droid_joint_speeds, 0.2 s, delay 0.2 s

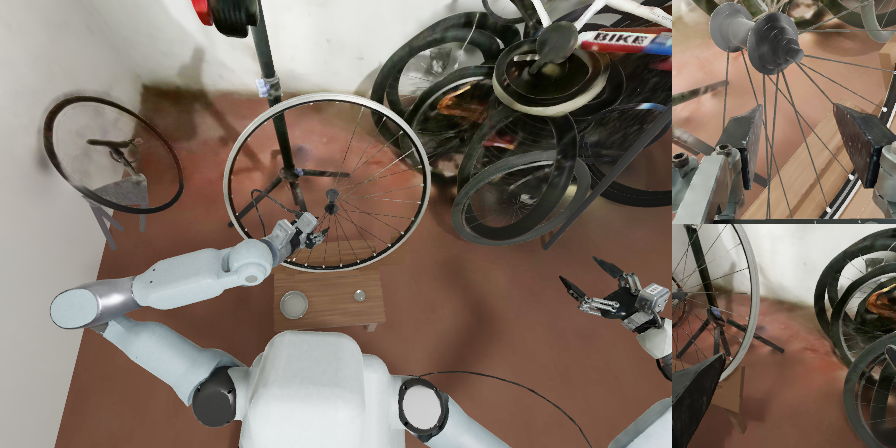R joints -151 33 148 83 68 -33 -80, 297 -571 460, 84 47 -29, 49 -87 0, 100. L joints 126 31 -115 -132 -131 39 -41, 451 27 290, 63 -48 -61, -66 -75 -9, 46. Camera 69 -32 1130, 42 2 -91, 5 -100 0

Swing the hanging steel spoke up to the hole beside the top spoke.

[-0.12, -0.07, 0.05, 0.15, 0.09, 0.12, 0.20, 0.39, -0.27, 0.18, 0.47, 0.08, 0.10, -0.29, 0.16, 0.55]
